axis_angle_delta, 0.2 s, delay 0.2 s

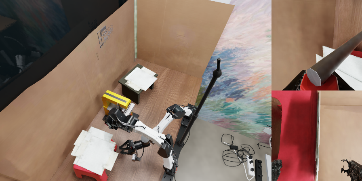R 358 311 201, 75 66 -3, 2 3 100, 83. L 513 218 335, 77 -3 -64, -64 1 -77, 29. Camera 106 617 1367, 26 -55 -79, -90 -43 0

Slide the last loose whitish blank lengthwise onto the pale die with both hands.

right position: -1.8 -5.8 2.6; rotation: 0.87 -0.31 -0.38 1.4; gripper: 8.4
left position: 0.0 0.0 0.0; rotation: -0.23 0.96 0.17 0.1; gripper: 2.8
